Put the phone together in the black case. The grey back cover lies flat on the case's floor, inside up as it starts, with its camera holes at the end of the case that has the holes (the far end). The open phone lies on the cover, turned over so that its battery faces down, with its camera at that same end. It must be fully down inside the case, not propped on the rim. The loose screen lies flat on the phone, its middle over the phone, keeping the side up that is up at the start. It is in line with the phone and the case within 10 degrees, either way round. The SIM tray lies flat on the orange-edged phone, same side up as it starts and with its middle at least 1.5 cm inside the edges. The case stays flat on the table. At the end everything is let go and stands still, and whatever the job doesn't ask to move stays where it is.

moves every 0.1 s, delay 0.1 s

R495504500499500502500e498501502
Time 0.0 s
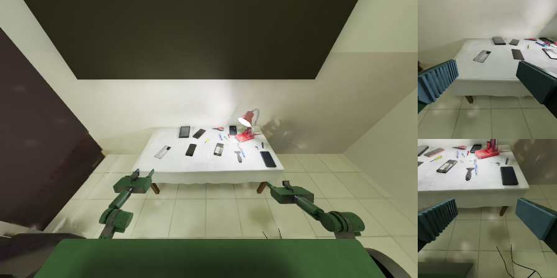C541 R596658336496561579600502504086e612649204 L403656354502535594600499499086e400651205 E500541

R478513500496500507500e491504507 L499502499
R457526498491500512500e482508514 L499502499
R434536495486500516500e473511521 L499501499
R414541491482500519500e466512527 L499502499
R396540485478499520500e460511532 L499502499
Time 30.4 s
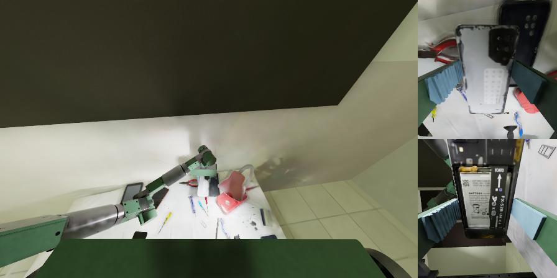C541 R508664268402502520501600500073e642641203 L493680350499600500600501498071e433630301 E500541

hold
L510507506500499500500
L521515512
L523515513500499499500
L519512510500498499500
L515509508
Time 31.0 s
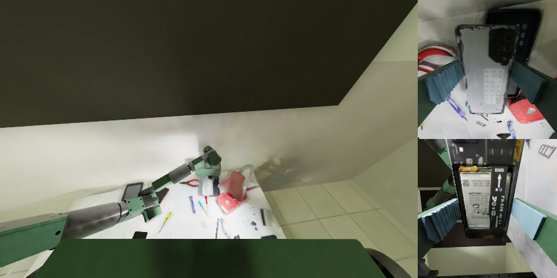C541 R508664268402502520501600500073e642641203 L501686354500600499600500500071e438626302 E500541

L509505505
L508504504
L508505504e504491507
L508505504500499500500e504491507
L506504504
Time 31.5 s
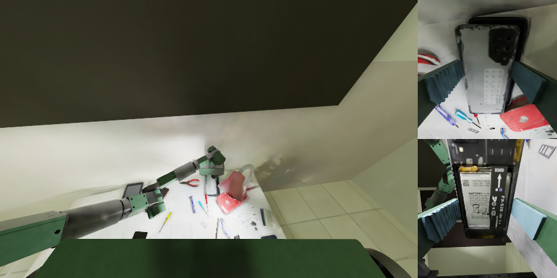C541 R508664268402502520501600500073e642641203 L506689357500600500600500501071e443622304 E500541

L504503503
L505502503
L504503503
L505503503
L504503502
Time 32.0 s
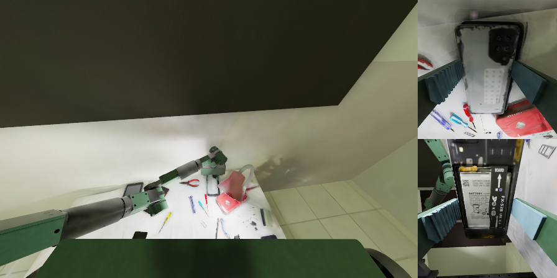C541 R508664268402502520501600500073e642641203 L508691359500600500600500502071e445620305 E500541

L503501501
hold
hold
hold
hold
L500500499
L500501498
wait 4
L499500499
L499500497
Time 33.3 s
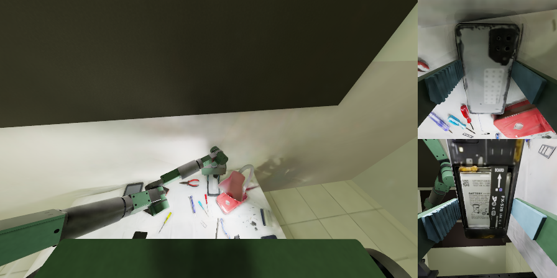C541 R508664268402502520501600500073e642641203 L509690359500600500600500502071e446619305 E500541

L500501498
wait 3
L499500500
L497500500
L498500501
hold
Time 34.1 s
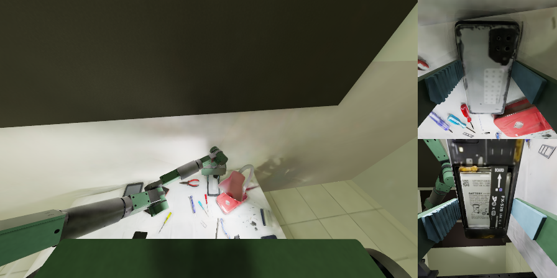C541 R508664268402502520501600500073e642641203 L509690358501600500600499502071e445620305 E500541

hold
hold
L500500500500500500516
L500500499500500500516
L500501500500500500506
hold
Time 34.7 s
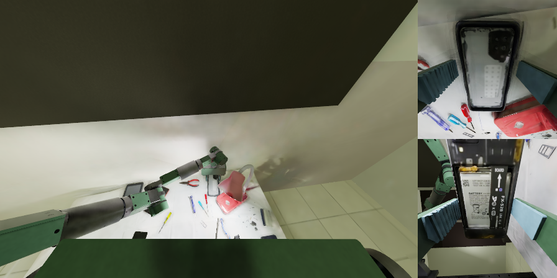C541 R508664268402502520501600500073e642641203 L509690358501600500600499502086e444621305 E500541

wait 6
L489492494
L479484488
L473484486
L474484485
L478486483500500499500
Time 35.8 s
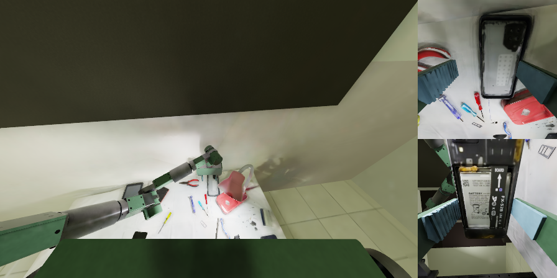C541 R508664268402502520501600500073e642641203 L501684354501600500600499502086e436626303 E500541

L481487481500500497500
L486490477499501490500
L490492475498501484500
L492494472498501482500
L494494471498502481500
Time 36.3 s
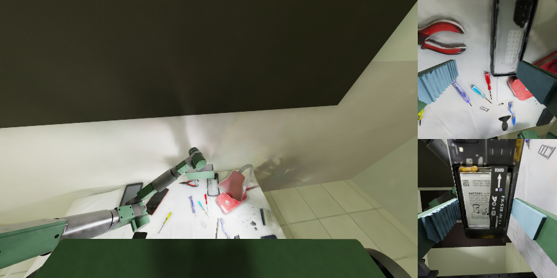C541 R508664268402502520501600500073e642641203 L493677341521598499598479500086e420638293 E500541

L495495470498502481500
L496494470498502482500
L497494469498502482500
L497494469498502482500
L498495470498502482500e483518455
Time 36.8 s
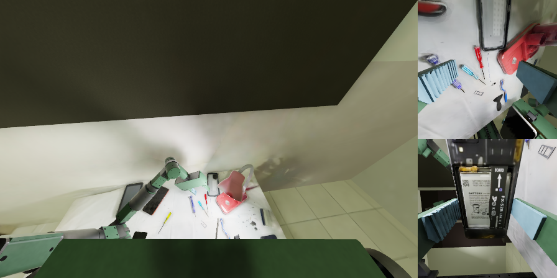C541 R508664268402502520501600500073e642641203 L492673325553585494585447497086e407650274 E500541

L500495470498502481500e486516454
L502495469498502481500
L502495469498502482500
L503495470497501482500
L504495470497501482500
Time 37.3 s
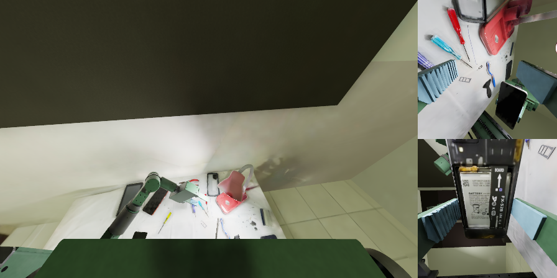C541 R508664268402502520501600500073e642641203 L493669309578561488561421496086e399656252 E500541

L505495470498502481500
L506495469498502481500
L507495470497502482500
L508495470497502482500
L507495473498501483500
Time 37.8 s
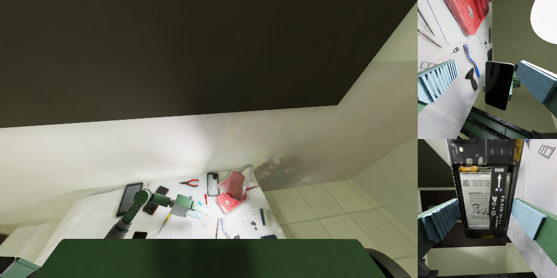C541 R508664268402502520501600500073e642641203 L497665294594530483530405496086e396657233 E500541

L506497477498501486500
L505497482498501489500
L503498490499501494500
L502499492499501495500
L502499491499500494500
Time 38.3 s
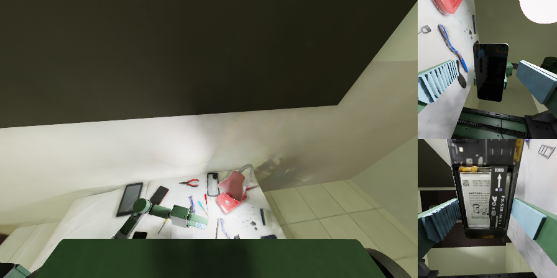C541 R508664268402502520501600500073e642641203 L499664286597512481512401498086e396657223 E500541

L502499491499500494500
L502499492499501495500
L502499494500501496500
L502499494500500497500
L502499494499500497500
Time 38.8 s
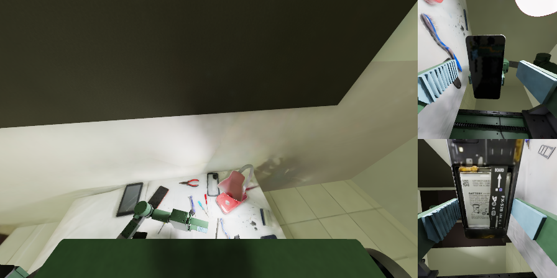C541 R508664268402502520501600500073e642641203 L500663282598504480504400499086e397656221 E500541

L502499494499500496500
L501500496
hold
hold
hold
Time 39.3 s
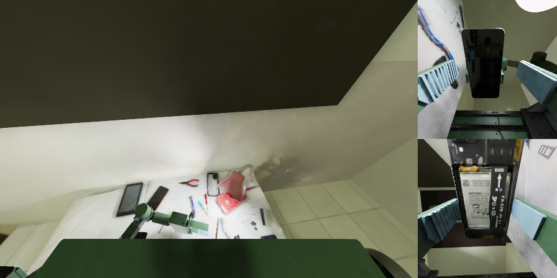C541 R508664268402502520501600500073e642641203 L500663280598500480500400500086e399656218 E500541

hold
L509501498
L516503497499501500500
L516503497
L509501499
L507501498
L508502498499500500500
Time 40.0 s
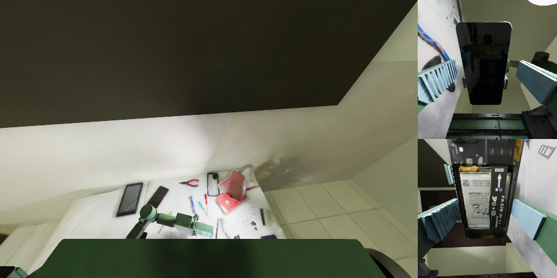C541 R508664268402502520501600500073e642641203 L506664279598499479500400501086e402657218 E500541

L508502498
L507501499
L506501499
L506501499499500500500
L506501499
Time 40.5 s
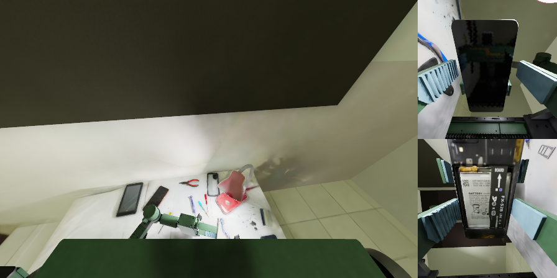C541 R508664268402502520501600500073e642641203 L510664278598499479499400501086e405657218 E500541

L505501499
L503501499
hold
hold
hold
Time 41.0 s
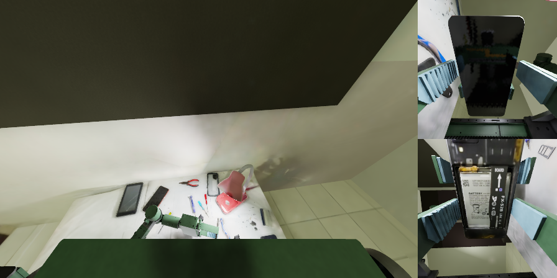C541 R508664268402502520501600500073e642641203 L511664278598499479499400502086e406657218 E500541

L500500500500501500474
L500500500500501500474
L500500501500500500488
L500500500500500500488
L500500500500500500488
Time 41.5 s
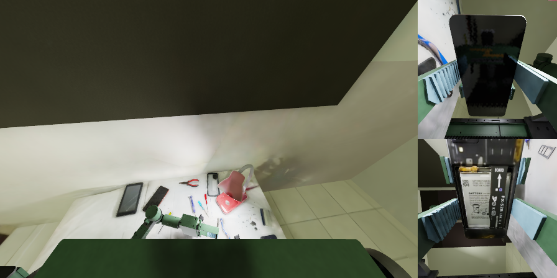C541 R508664268402502520501600500073e642641203 L511664278598499479500400502073e406657218 E500541

R500501500500500500514
R500501500500500500514
R500500500500500500506
hold
hold
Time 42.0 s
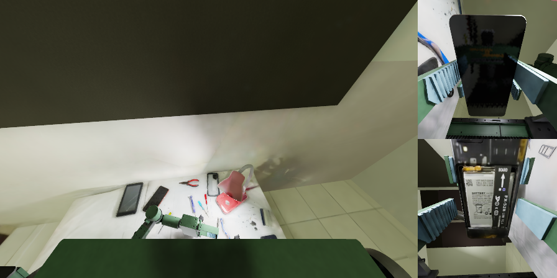C541 R508664268402501520501600500086e642640203 L511665278598500479500400502073e405657219 E500541

hold
R503497496 L496497503
R506494493 L493494507
R507493490 L492493508
R507494490 L491493508
R507493490 L491493508
R507493491 L492493508
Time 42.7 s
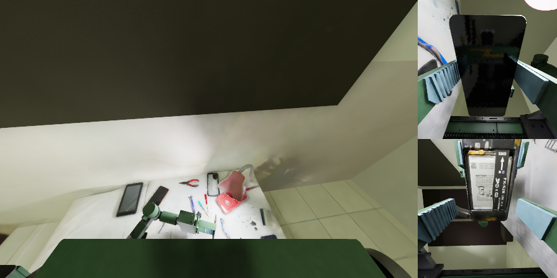C541 R511659264402500520500600500086e645637200 L508661281598499479500400502073e404657221 E500541

R507493491 L492493508
R506493490 L491493508
R504496494 L495496505
R501499498
hold
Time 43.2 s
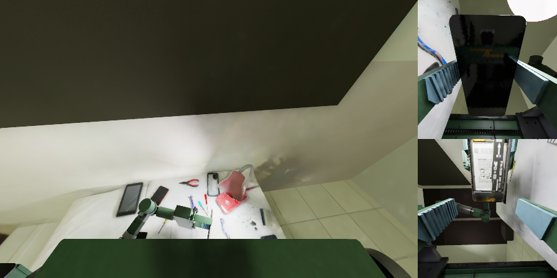C541 R513657260402500520500600500086e648634197 L505659284598499479500400502073e401657225 E500541

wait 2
L496504511501499508490
L492508523501498516490
L490508528503498519490
L490508528503499519490
L490508528503499518490
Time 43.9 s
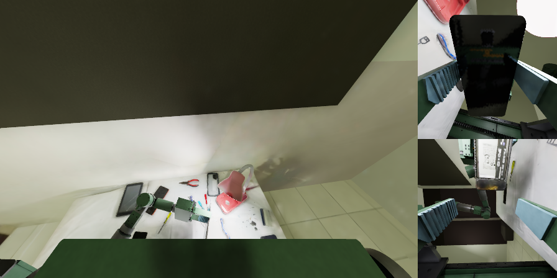C541 R513657260402500520500600500086e648634197 L501662294595525481526403501073e399657234 E500541

L490509528503498518490
L490508528503498519490
L491508528503498519490
L493508528503499518490
L493508528503499518490
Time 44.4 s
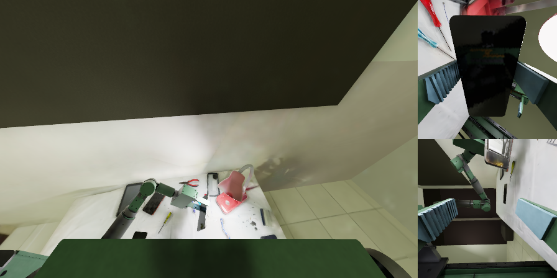C541 R513657260402500520500600500086e648634197 L495667309581557486558418499073e399656252 E500541

L495507529503498518490
L496507529503498518490
L497508529503499519490
L498508529503499519490
L499507529503498518490
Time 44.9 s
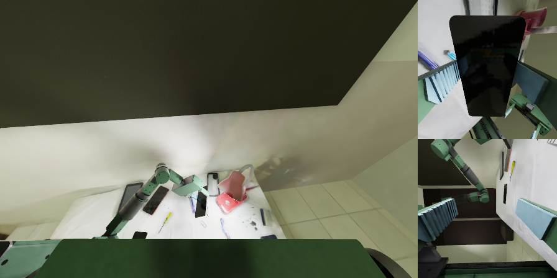C541 R513657260402500520500600500086e648634197 L493672323557582491582443498073e405650273 E500541

L500507528503498518490
L502508528503499518490
L503508528503499518490
L503507529502498519490
L503507529502498518490
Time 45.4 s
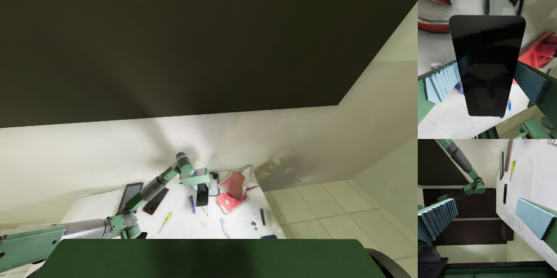C541 R513657260402500520500600500086e648634197 L493676336529596496596471500073e416642289 E500541

L506508527503499518490e535477524
L507509525503499519490e539475521
L513510522502499512490
L516511521501499506490
L518513517
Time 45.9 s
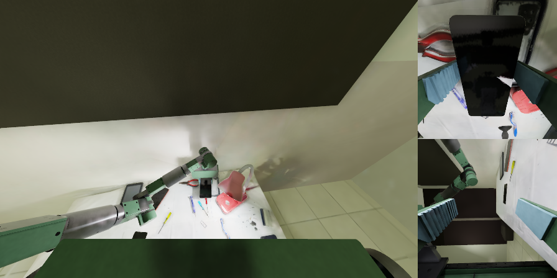C541 R513657260402500520500600500086e648634197 L498683350500600499600500503073e433629301 E500541

L518511513
L515509509
L508505505
L507504504
L508506505
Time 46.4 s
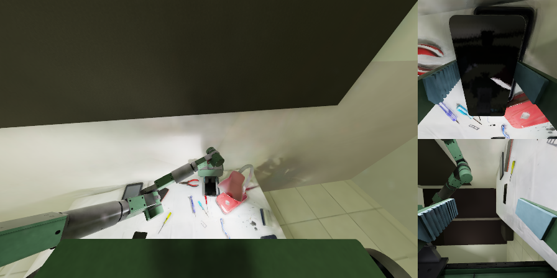C541 R513657260402500520500600500086e648634197 L504687354499600500600501503073e440624303 E500541

L508505505
L506504504
L505503503
L505503502
L505503503
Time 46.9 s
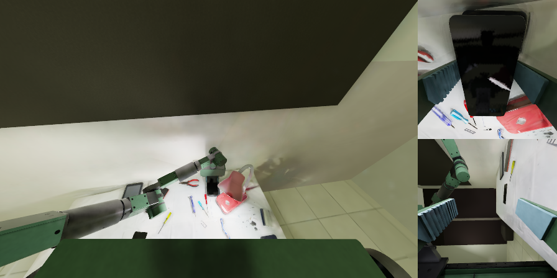C541 R513657260402500520500600500086e648634197 L507690356500600500600500503073e444622304 E500541

L505503503
L504502503
L502501501
hold
hold
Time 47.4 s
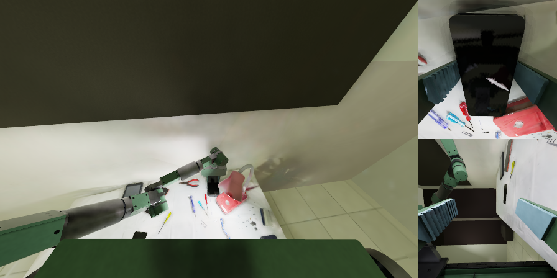C541 R513657260402500520500600500086e648634197 L509691357500600500600500503073e446620304 E500541

hold
L500501501500501500490
L499501502
hold
hold
hold
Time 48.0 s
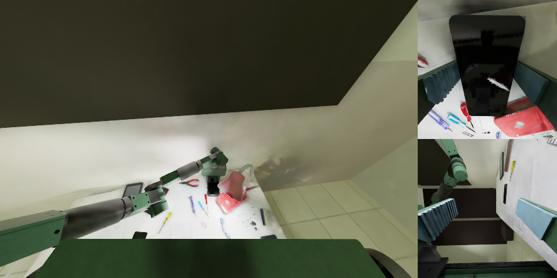C541 R513657260402500520500600500086e648634197 L509691357499600500600501502073e446620305 E500541

hold
L500500500500501500514
L500500500500501500514
L500500500500500500506
hold
hold
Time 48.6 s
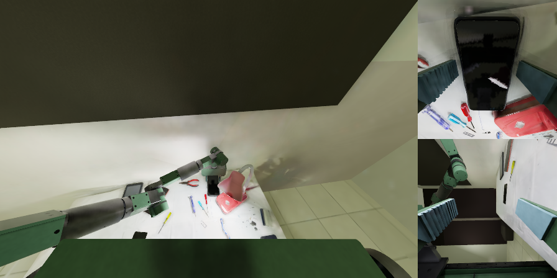C541 R513657260402500520500600500086e648634197 L509690357499600500600501501086e444621304 E500541

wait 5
L489495494
L479489487
L474490483
L475490481
L476493479500496500460
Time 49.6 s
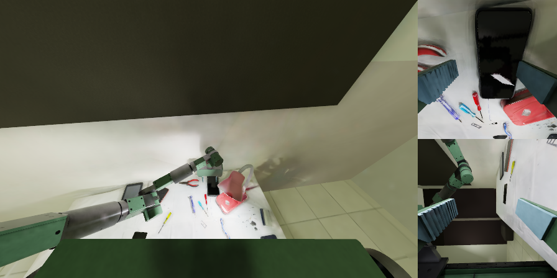C541 R513657260402500520500600500086e648634197 L500684351500600500600500501086e436628301 E500541

L478496477500492500460
L481498473500490500460
L483500471500489500477
L485502470499488500490
L487502470499488500500
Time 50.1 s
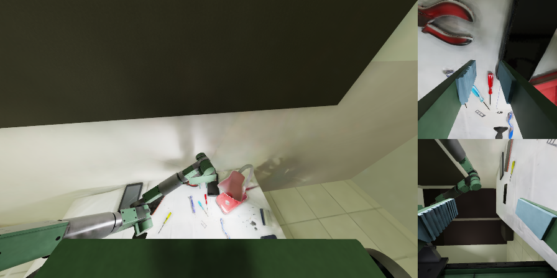C541 R513657260402500520500600500086e648634197 L491683338501600500598499520031e429638291 E500541

L491501469500488500500e500519470
L494502468500488500500e503518469
L498503468499487500500
L500502468500487500500
L503502468500487500500
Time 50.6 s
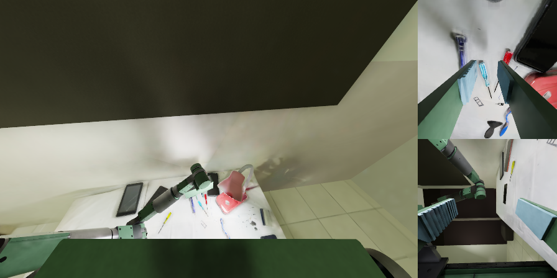C541 R513657260402500520500600500086e648634197 L488683322500600501590499543030e429647277 E500541

L505503468499487500500
L508503468500487500500
L509503467500487500500
L509503469499488500500
L508502475499490500500
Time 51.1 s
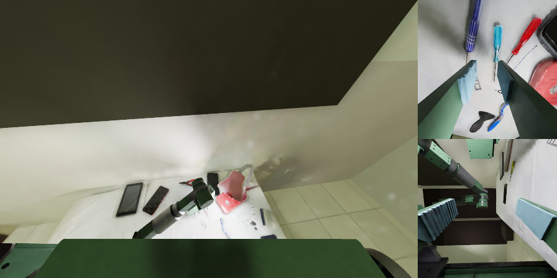C541 R513657260402500520500600500086e648634197 L492685305500600500577500564030e433651263 E500541

L506502480500493500500
L504501489500496500500e507502483
L503501491500496500500e508502484
L503501489500496500500
L503501489500496500500
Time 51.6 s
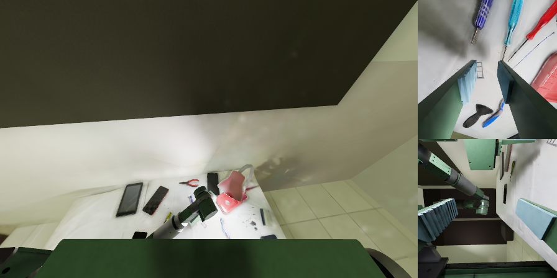C541 R513657260402500520500600500086e648634197 L494685299500600501571500570030e437653255 E500541

L502501491500497500500
L502501493500498500500
L502501494500497500500
L502501494
L502501494500498500500e506500488
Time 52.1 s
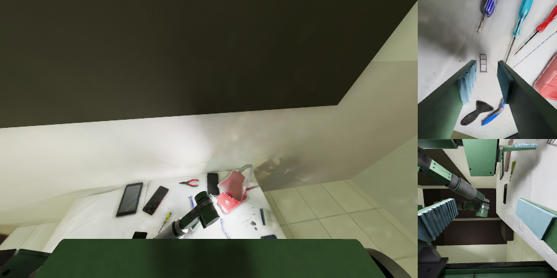C541 R513657260402500520500600500086e648634197 L495685295500600501567500574030e438653250 E500541

L501501495500498500500e507500488
L502500496
hold
hold
hold
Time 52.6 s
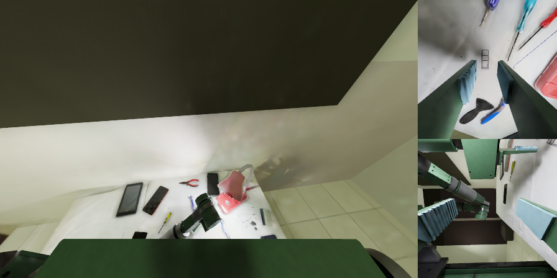C541 R513657260402500520500600500086e648634197 L496685293500600501565499576030e439653247 E500541

hold
L499508500
L498514500
L497513500500501500500
L498507500
L499507500
L500508499e502501492
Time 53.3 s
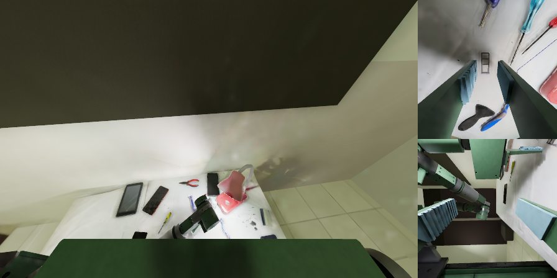C541 R513657260402500520500600500086e648634197 L495690294500600502566499575030e437654246 E500541

L499507499e502500491
L499506499
L499506500499501500500
L499506500
L499506500
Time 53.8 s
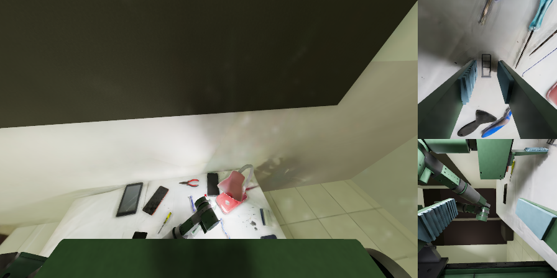C541 R513657260402500520500600500086e648634197 L494693293500600501566500575030e437654244 E500541

L500504500
L500501499e502500495
Le502500495
hold
hold
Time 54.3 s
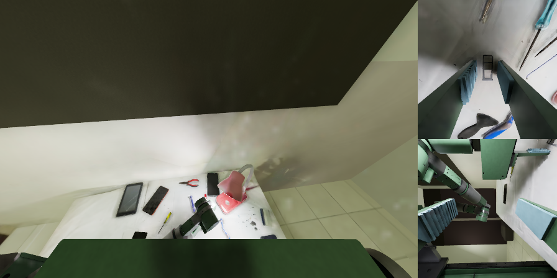C541 R513657260402500520500600500086e648634197 L494694293500600500567500575030e437654243 E500541

hold
L500501500
L500502500
L500502500500500500479
L500501500500500500479
L500501500500500500492
hold
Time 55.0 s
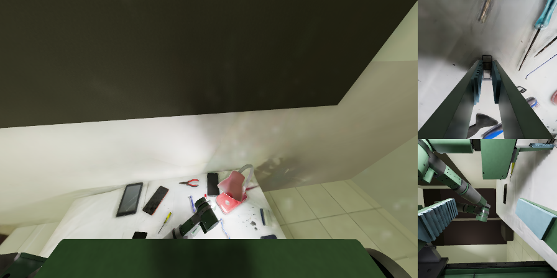C541 R513657260402500520500600500086e648634197 L494694293500600500567500575013e437654243 E500541

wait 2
L500497500500500500504
L500494500
L496489502
L491486505
L487484506
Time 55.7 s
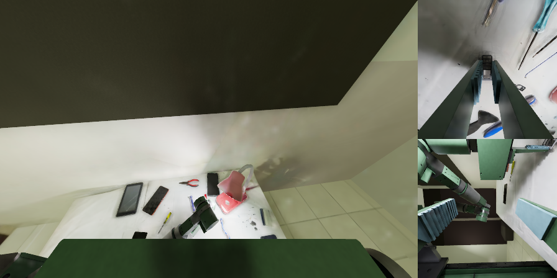C541 R513657260402500520500600500086e648634197 L493692293500600500567500575013e437654243 E500541

L485482507e500500502
L491490505e501500500
L498498501
hold
hold
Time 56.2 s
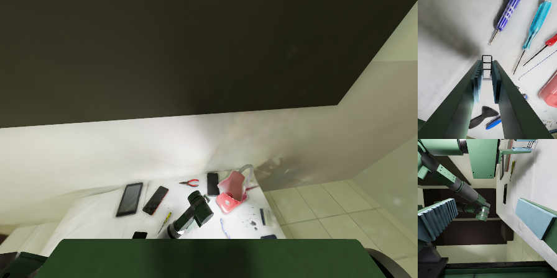C541 R513657260402500520500600500086e648634197 L488686295500600500566500575013e435654246 E500541

L487500506500508500500
L474500511500515500500
L468500513501516500500
L469500512501516500500
L468500512500516500500
L468500513500516500500
